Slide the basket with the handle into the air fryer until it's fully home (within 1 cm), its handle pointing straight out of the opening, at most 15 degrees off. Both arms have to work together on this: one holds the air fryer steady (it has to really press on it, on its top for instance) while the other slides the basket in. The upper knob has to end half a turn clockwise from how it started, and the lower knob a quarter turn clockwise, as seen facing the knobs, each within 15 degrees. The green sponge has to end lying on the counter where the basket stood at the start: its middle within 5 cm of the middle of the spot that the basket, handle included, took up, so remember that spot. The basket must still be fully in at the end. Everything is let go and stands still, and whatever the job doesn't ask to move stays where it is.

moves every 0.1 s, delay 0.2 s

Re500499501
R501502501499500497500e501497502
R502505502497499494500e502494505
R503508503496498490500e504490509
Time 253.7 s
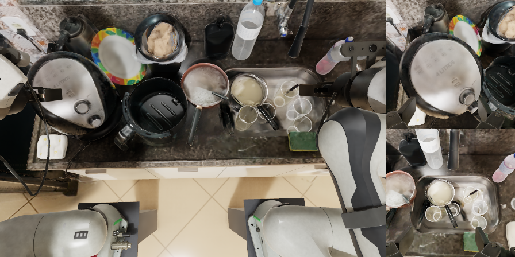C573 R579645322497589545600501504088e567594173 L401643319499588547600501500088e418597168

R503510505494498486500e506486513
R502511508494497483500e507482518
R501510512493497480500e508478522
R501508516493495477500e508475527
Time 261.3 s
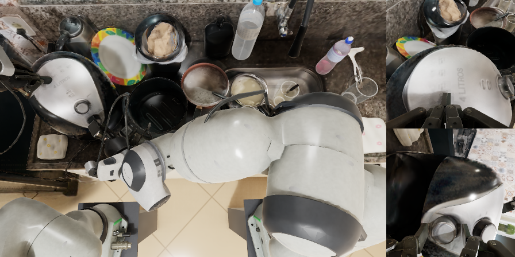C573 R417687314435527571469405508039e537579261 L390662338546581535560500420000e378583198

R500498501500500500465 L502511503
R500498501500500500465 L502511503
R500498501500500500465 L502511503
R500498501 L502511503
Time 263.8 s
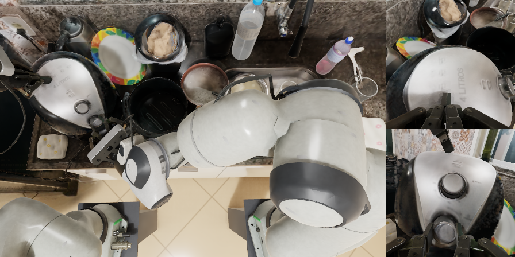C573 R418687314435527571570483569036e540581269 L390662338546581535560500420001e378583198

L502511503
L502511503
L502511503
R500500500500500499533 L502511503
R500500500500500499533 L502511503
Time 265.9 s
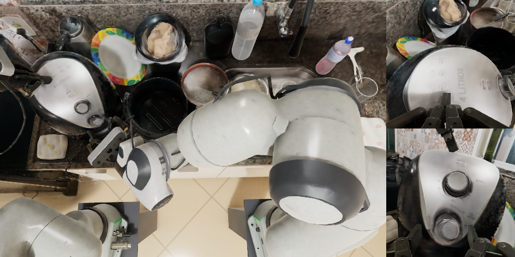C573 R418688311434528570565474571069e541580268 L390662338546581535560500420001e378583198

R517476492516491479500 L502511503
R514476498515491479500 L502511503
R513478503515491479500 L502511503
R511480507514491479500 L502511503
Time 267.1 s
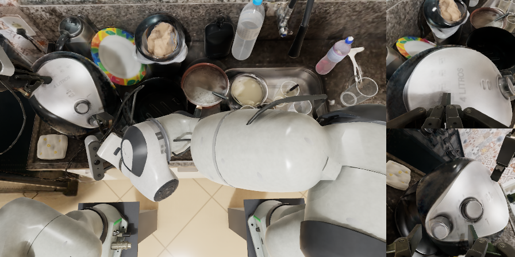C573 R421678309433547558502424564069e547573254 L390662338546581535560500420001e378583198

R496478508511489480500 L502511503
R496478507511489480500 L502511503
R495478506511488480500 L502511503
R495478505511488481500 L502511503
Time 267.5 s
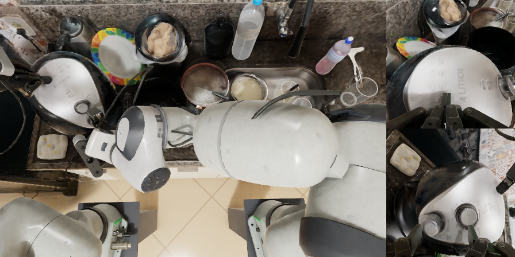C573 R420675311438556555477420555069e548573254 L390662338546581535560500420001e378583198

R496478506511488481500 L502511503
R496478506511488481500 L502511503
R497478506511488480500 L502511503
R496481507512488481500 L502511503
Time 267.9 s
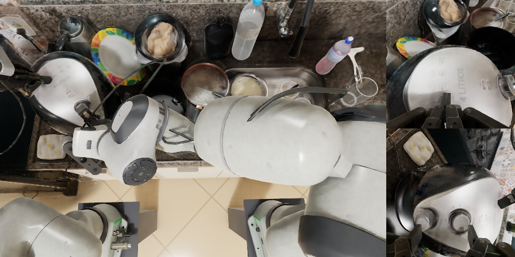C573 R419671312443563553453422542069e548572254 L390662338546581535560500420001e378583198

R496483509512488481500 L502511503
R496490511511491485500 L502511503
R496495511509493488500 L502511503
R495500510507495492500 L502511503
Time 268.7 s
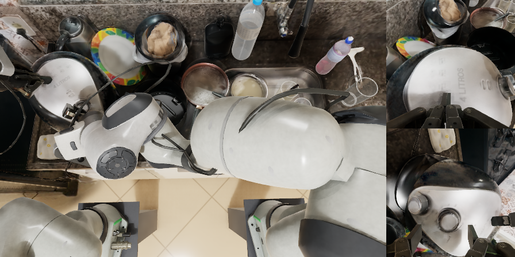C573 R417668315449567553428432516069e547573254 L390662338546581535560500420001e378583198

R492503509503499496500 L502511503
R493501507502500498500 L502511503
R494499507 L502511503
R495498506 L502511503
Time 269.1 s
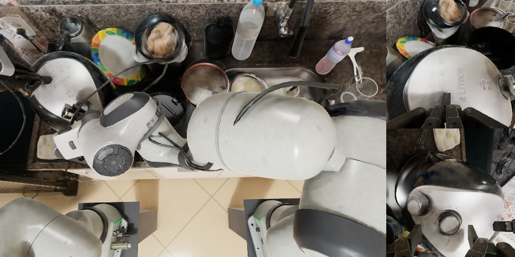C573 R416669316449568553426434513069e546574256 L390662338546581535560500420001e378583198

R496498506 L502511503
R496499505 L502511503
R497500504 L502511503
R499501503 L502511503
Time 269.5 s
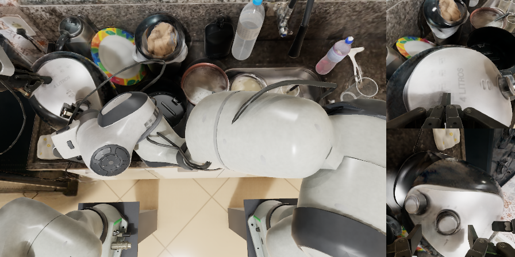C573 R415669317450568554425435513069e546574257 L390662338546581535560500420001e378583198

L502511503
L502511503
L502511503
L502511503
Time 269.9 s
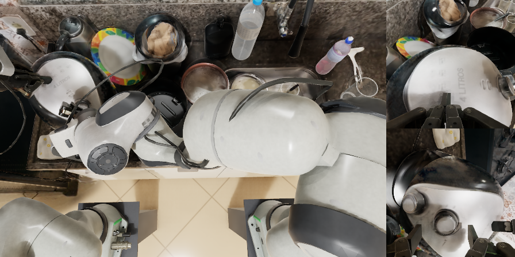C573 R414669318451568554425435513069e545574257 L390662338546581535560500420001e378583198

L502511503
L502511503
L502511503
L502511503
L502511503
L502511503
R498502501 L502511503
R496504503 L502511503
R495506505 L502511503
R493508507 L502511503
R493510507 L502511503
R492511507 L502511503
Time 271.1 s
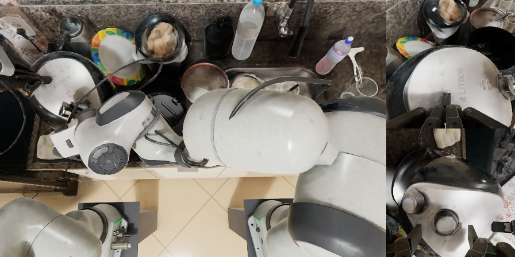C573 R414670318450567554425435511069e545575258 L390662338546581535560500420001e378583198

R492511507 L502511503
R493509506 L502511503
R494506504499502501460 L502511503
R495504503499502501460 L502511503
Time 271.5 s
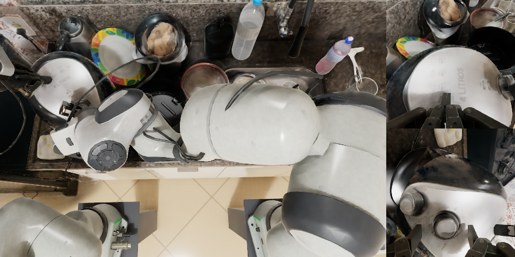C573 R413672320450568554424436510069e544576261 L390662338546581535560500420001e378583198

R496503502499502501460 L502511503
R497502501499502501460 L502511503
R498502501499502501462 L502511503
R498502501499502501463 L502511503
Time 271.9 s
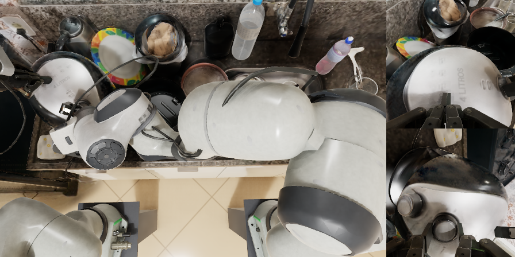C573 R412672320450568554424436511038e543577262 L390662338546581535560500420001e378583198

R498502501499502501463 L502511503
R498502501499502501463 L502511503
R498502501499502501490 L502511503
R498502501499502501490 L502511503
R498502501499502501490 L502511503
R498502501499502501490 L502511503
R498502501488518514490 L502511503
R498502501477533526490 L502511503
R498502501468545536490 L502511503
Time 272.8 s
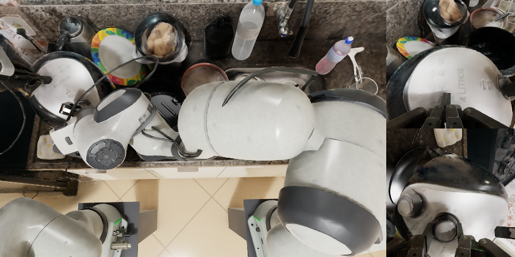C573 R412672320450568554426434514038e543577262 L390662338546581535560500420001e378583198

R498502502464549540490 L502511503
R498502502463550541490 L502511503
R498502501462551542490 L502511503
R498502502462551542490 L502511503
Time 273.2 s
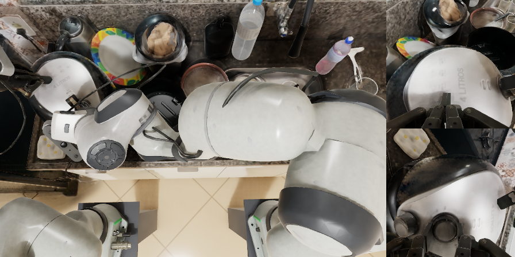C573 R412673320451567555472428563038e543576261 L390662338546581535560500420001e378583198

R498502502461551542490 L502511503
R498502502461551543490 L502511503
R498502502461551543490 L502511503
R498502502461552543490 L502511503
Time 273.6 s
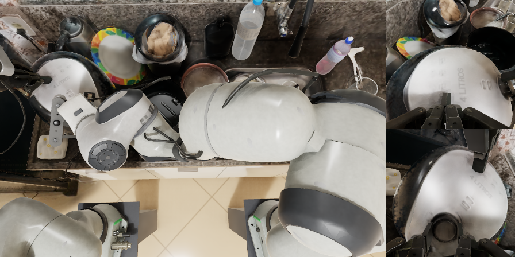C573 R412673320451567555538459583038e543576261 L390662338546581535560500420001e378583198

R498502502462550542490 L502511503
R498502502471537532490 L502511503
R498502502471537532490 L502511503
R498502502469540535490 L502511503
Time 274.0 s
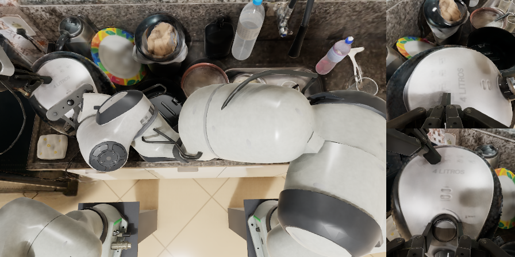C573 R412673320451567556578504563038e543576261 L390662338546581535560500420001e378583198

R498502502466544538490 L502511503
R498502502474533530490 L502511503
R498502502472535531490 L502511503
R498502502480524522490 L502511503
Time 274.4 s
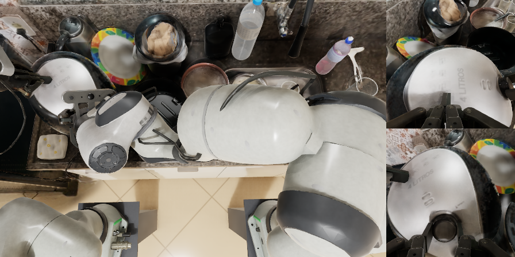C573 R412673320452567556586549514038e543576261 L390662338546581535560500420001e378583198

R498502502487515514490 L502511503
R498502502493506507490 L502511503
R498502502496502504490 L502511503
R498502502497501503490 L502511503
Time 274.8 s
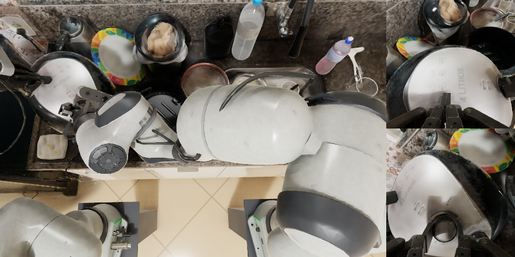C573 R412673320452568556577563490038e543576261 L390662338546581535560500420001e378583198

R498502502497501503490 L502511503
R498502502498500502490 L502511503
R498502502 L502511503
R498502502 L502511503
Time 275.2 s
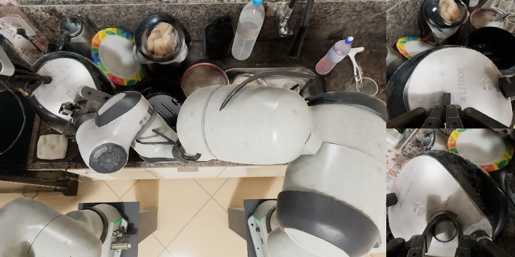C573 R412673320452568555576564488038e543576261 L390662338546581535560500420001e378583198

R498502502 L502511503
R498502502 L502511503
R498502502 L502511503
R498502502 L502511503
R498502502498500501531 L502511503
R498502502498500501531 L502511503
R498502502498500501531 L502511503
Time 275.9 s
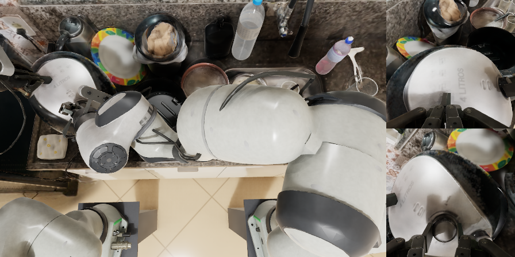C573 R412673320452568555576564488038e543576261 L390662338546581535560500420001e378583198

R498502501498500501524 L502511503
R498502499498499501512 L502511503
R499501497 L502511503
R500500497 L502511503
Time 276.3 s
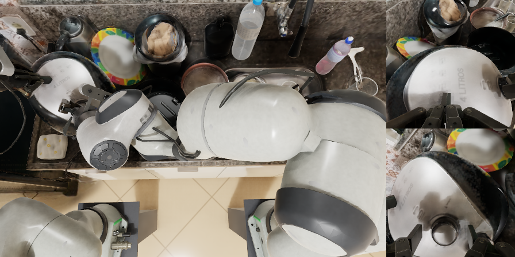C573 R412673321451568555575565487068e542577261 L390662338546581535560500420001e378583198

R501499498 L502511503
L502511503
L502511503
L502511503
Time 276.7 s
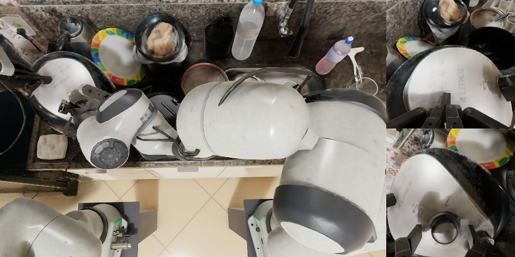C573 R411673321450568554575565487068e543577261 L390662338546581535560500420001e378583198

L502511503
R512488490500501500500 L502511503
R523477480499502499500 L502511503
R537482478495508498506 L502511503
R552490480492512496506 L502511503
R561502485490516494506 L502511503
R564512490488517493500 L502511503
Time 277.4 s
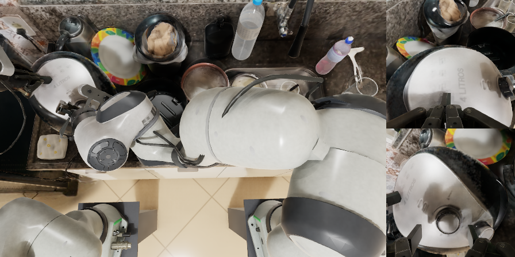C573 R414669316452571551573565478074e545574256 L390662338546581535560500420001e378583198

R563517493488518493500 L502511503
R561520494487518492500 L502511503
R559521494487519492500 L502511503
R557520494487518492500 L502511503
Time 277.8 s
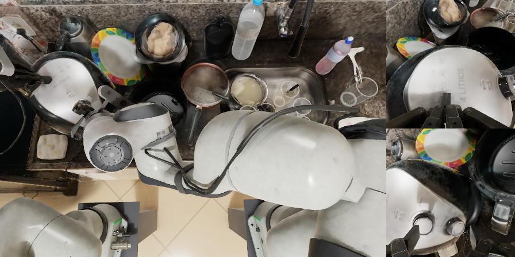C573 R428673314463581546569557456074e550570247 L390662338546581535560500420001e378583198

R554520494487518492500 L502511503
R553520494487518493500 L502511503
R550521495486518493500 L502511503
R549522495486518493500 L502511503
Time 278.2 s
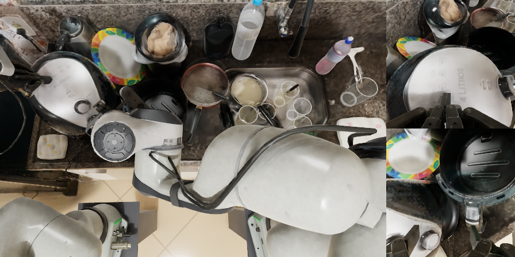C573 R441679312476589538561545435074e552569242 L390662338546581535560500420001e378583198

R546523495486517493500 L502511503
R543523494485517493500 L502511503
R541524493484517493500 L502511503
R539526492484517494500 L502511503
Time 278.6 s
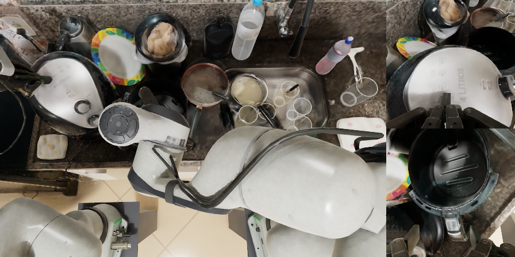C573 R451685312486595528549531419074e553569241 L390662338546581535560500420001e378583198

R528520493488511495500 L502511503
R525521493488511496500 L502511503
R523521493488511496500 L502511503
R522521493488511496500 L502511503
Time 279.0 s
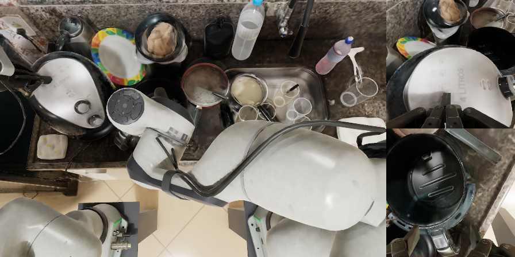C573 R459690311493598518538519409074e553569243 L390662338546581535560500420001e378583198

R517516494491508496500 L502511503
R515514494492508497500 L502511503
R513512493492508497500 L502511503
R513511493492508497500 L502511503
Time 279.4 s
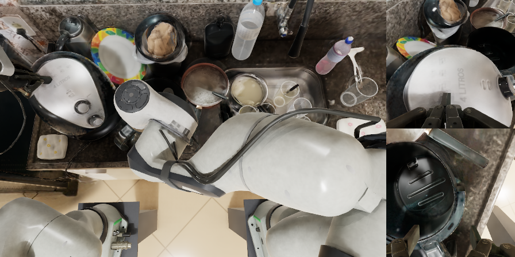C573 R464695311496599511530512405074e552570245 L390662338546581535560500420001e378583198

R513511494492507497500 L502511503
R512511494492507497500 L502511503
R511510494492507497500 L502511503
R510509494492506497500 L502511503
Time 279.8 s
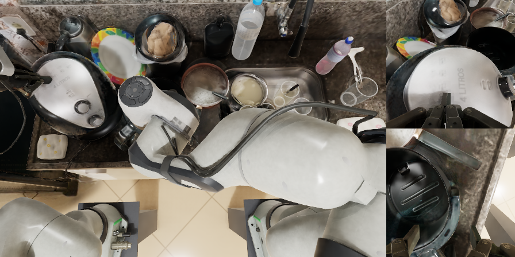C573 R466697310497600506525507403074e552570247 L390662338546581535560500420001e378583198

R507507495494505498500 L502511503
R505504495495503498500 L502511503
R503503495496502498500 L502511503
R503502495496502498500 L502511503
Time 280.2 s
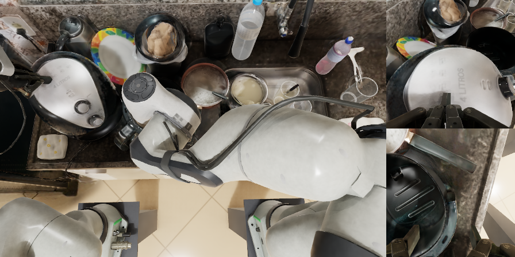C573 R468699310498600503522504402074e552570248 L390662338546581535560500420001e378583198

R503502495496502498500 L502511503
R503502495496502498500 L502511503
R502501497497502499500 L502511503
R500501498 L502511503
L502511503
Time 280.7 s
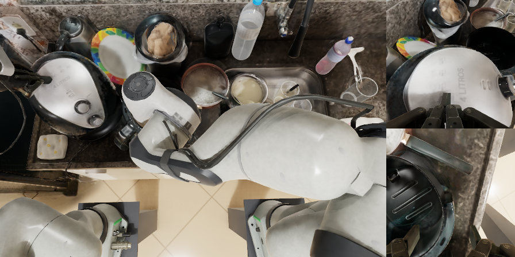C573 R469699309500600501520501402074e552570248 L390662338546581535560500420001e378583198

L502511503
L502511503
L502511503
L502511503
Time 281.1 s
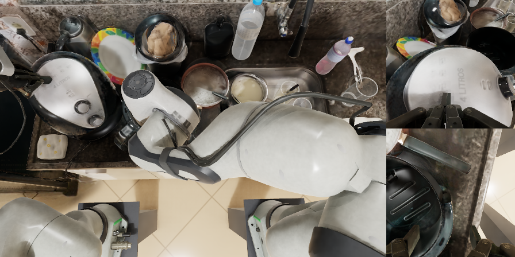C573 R469700309500600500519500402074e551571249 L390662338546581535560500420001e378583198

L502511503
R501513500500499500500 L502511503
R502526500500498500500 L502511503
R503538500500497500500 L502511503
R503547501501496500500 L502511503
R503547502502496500500 L502511503
R502543501503497500500 L502511503
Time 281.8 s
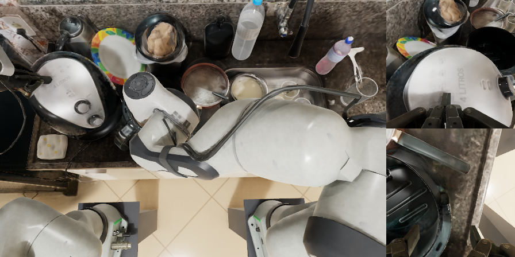C573 R469706308501600498521498402074e550572254 L390662338546581535560500420001e378583198

R501529501503498501460 L502511503
R500516500503498501460 L502511503
R500506500504498501460 L502511503
R500501501504498501460 L502511503
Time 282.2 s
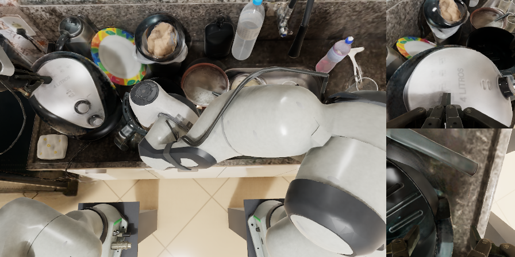C573 R470717308501600496521496402059e547575261 L390662338546581535560500420001e378583198

R500499501505498501460 L502511503
R501500501504498500467 L502511503
R502500499503498500476 L502511503
R503500498502499500476 L502511503
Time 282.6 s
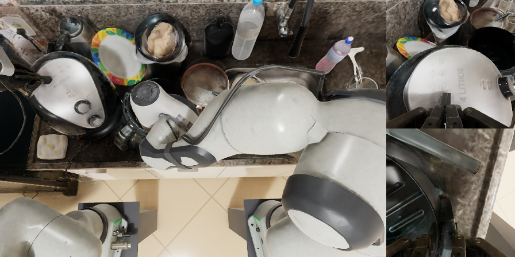C573 R469717309500600498522498402025e547575262 L390662338546581535560500420001e378583198

R503500498502499500476 L502511503
R503500498 L502511503
R503500498 L502511503
R503500497 L502511503
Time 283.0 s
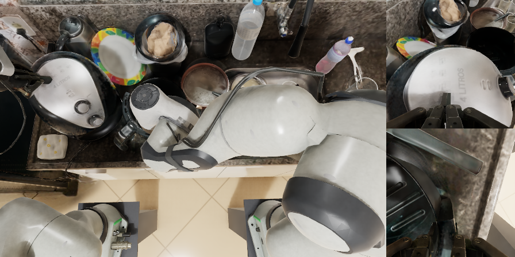C573 R469717309500600500523500403024e547575261 L390662338546581535560500420001e378583198

R502500498 L502511503
R506498497499497499490 L502511503
R509496495499494499490 L502511503
R512496494499490499490 L502511503
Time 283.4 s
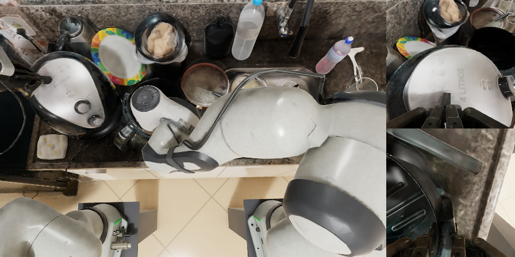C573 R469717309500600500523501403024e547575260 L390662338546581535560500420001e378583198

R515496494499488500490 L502511503
R515496494499487500490 L502511503
R514496494498487501490 L502511503
R512496494498488501490 L502511503
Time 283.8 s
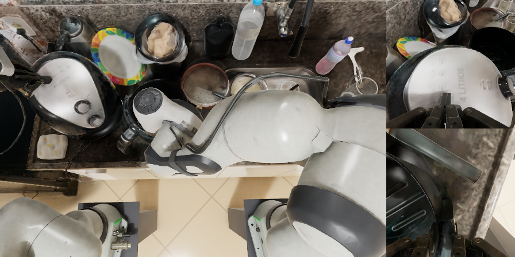C573 R473717308501600502532501405024e548574259 L390662338546581535560500420001e378583198

R510496494498489501490 L502511503
R507497494498491501490 L502511503
R506498494498491501490 L502511503
R506499495498490501490 L502511503
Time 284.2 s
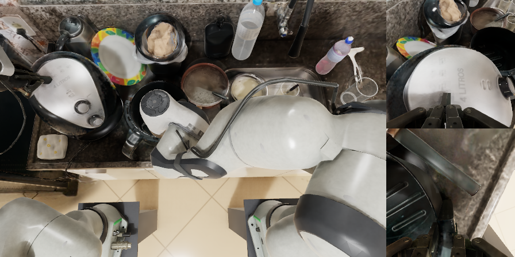C573 R477717307501600502541501409024e550573256 L390662338546581535560500420001e378583198

R505500495498491501490 L502511503
R503499496497493501490 L502511503
R501499496497495502490 L502511503
R500499496497497502490 L502511503
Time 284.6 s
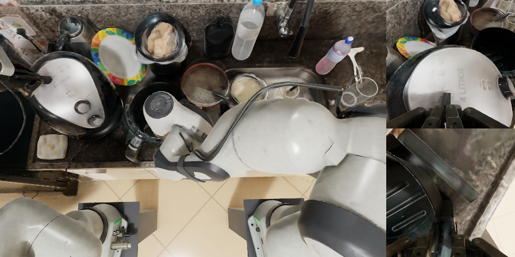C573 R479717306501600503547502412024e550572255 L390662338546581535560500420001e378583198

R499499496497497501490 L502511503
R498499496497498501490 L502511503
R498499497498498501490 L502511503
R498500497 L502511503
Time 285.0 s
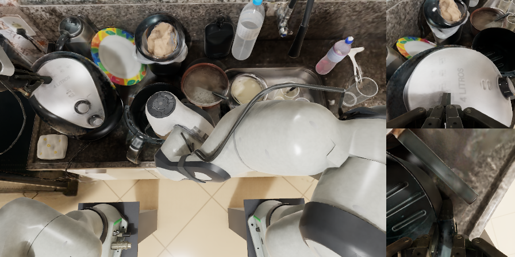C573 R479717306501600501548501412024e551572254 L390662338546581535560500420001e378583198

R499500498 L502511503
L502511503
L502511503
L502511503
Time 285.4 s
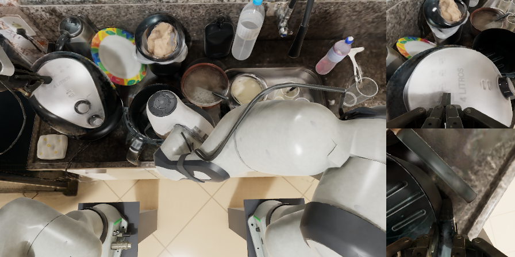C573 R479717305500600500550500413024e551572254 L390662338546581535560500420001e378583198

L502511503
L502511503
R500500500500500500527 L502511503
R500500500500500500527 L502511503
R500500500500500500527 L502511503
